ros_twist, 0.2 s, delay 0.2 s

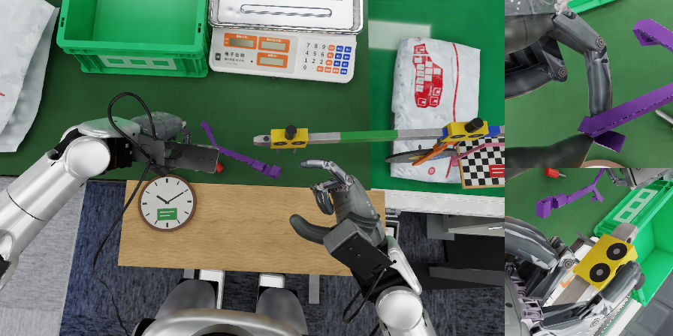R 299 -83 347, 9 99 -10, 100 -9 1, 66, tips 76 114 123, 70 163 133, 26 100 80, 22 99 84, 8 124 87. L 377 129 131, -31 -23 -92, -93 28 24, 8, tips 36 -139 98, 22 -131 143, -11 -109 87, -17 -112 85, -26 -133 88. Camera 209 -22 908, 20 2 -98, 9 -100 0

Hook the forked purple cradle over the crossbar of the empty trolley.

right_twist: {linear: {x: -0.026, y: 0.031, z: 0.025}, angular: {x: -0.10, y: -0.18, z: 0.19}}
right_gripper: {position: 0.070}
right_thumb: {thumb_x: 0.000, thumb_y: 0.000, thumb_z: 0.000}
right_index: {index_x: 0.000, index_y: 0.000, index_z: 0.000}
right_middle: {middle_x: 0.000, middle_y: 0.000, middle_z: 0.000}
right_ring: {ring_x: 0.000, ring_y: 0.000, ring_z: 0.000}
right_little: {little_x: 0.000, little_y: 0.000, little_z: 0.000}
left_twist: {linear: {x: -0.092, y: -0.004, z: 0.115}, angular: {x: -0.43, y: 0.40, z: -0.30}}
left_gripper: {position: 0.000}
left_thumb: {thumb_x: 0.000, thumb_y: 0.000, thumb_z: 0.000}
left_index: {index_x: 0.000, index_y: 0.000, index_z: 0.000}
left_middle: {middle_x: 0.000, middle_y: 0.000, middle_z: 0.000}
left_ring: {ring_x: 0.000, ring_y: 0.000, ring_z: 0.000}
left_little: {little_x: 0.000, little_y: 0.000, little_z: 0.000}
